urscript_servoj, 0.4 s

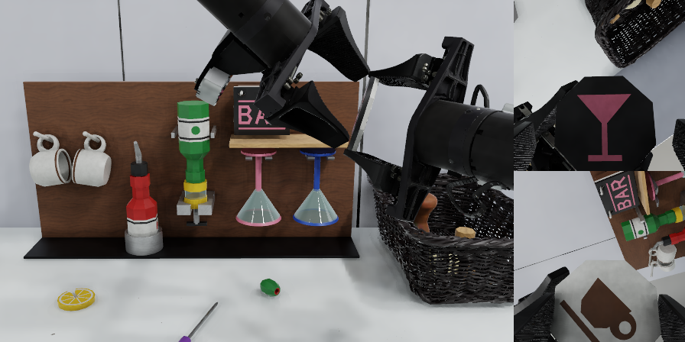R joints 34 85 -23 2 -60 106, 329 -94 261, 84 54 3, -16 30 -94, 73. L joints -36 106 -95 -40 53 -73, 333 -68 277, 13 -72 -68, 79 -34 52, 96. Camera -185 29 355, 96 -2 -28, -2 -100 0
servoj([0.5976, 1.4859, -0.3930, 0.0308, -1.0440, 1.8503]) # right
rq_move(67) # right
servoj([-0.6325, 1.8431, -1.6584, -0.6987, 0.9220, -1.2692]) # left
rq_move(10) # left

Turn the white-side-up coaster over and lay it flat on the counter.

rq_move(96) # right
servoj([-0.6532, 1.8763, -1.6687, -0.6995, 0.8884, -1.2585]) # left
rq_move(9) # left
